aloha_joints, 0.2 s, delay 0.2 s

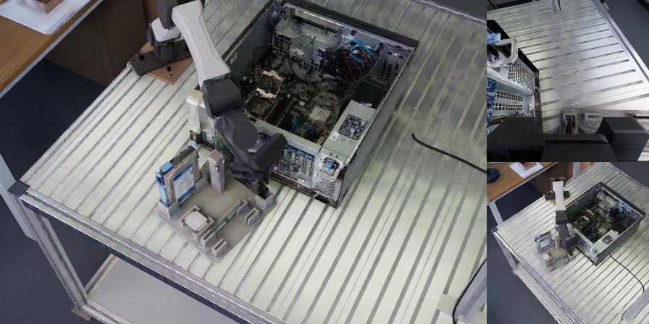R joints -4 130 107 -30 -18 -17, 553 6 69, 60 27 -76, 35 -93 -5, 34. Camera 1226 -387 1235, -52 27 -81, 47 88 0
[-0.062, 2.273, 1.871, -0.516, -0.312, -0.294, 0.46]

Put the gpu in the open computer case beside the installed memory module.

[-0.062, 2.273, 1.871, -0.516, -0.311, -0.293, 0.00]
